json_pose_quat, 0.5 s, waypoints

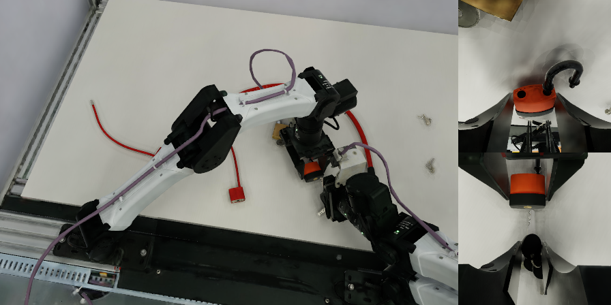R 194 -164 38, 72 38 -59, 48 -88 2, 22. L 262 -122 17, -5 -9 -99, 47 -88 5, 47. Camera -197 6 867, 48 7 -87, 16 -99 1
{"right": {"position": [0.194, -0.164, 0.038], "rotation": [0.105, -0.862, -0.222, -0.443], "gripper": 0.022}, "left": {"position": [0.262, -0.122, 0.017], "rotation": [0.037, 0.970, 0.239, -0.037], "gripper": 0.047}}

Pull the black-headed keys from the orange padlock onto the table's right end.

{"right": {"position": [0.194, -0.166, 0.035], "rotation": [0.103, -0.863, -0.216, -0.444], "gripper": 0.000}, "left": {"position": [0.266, -0.122, 0.023], "rotation": [0.042, 0.970, 0.239, -0.028], "gripper": 0.002}}
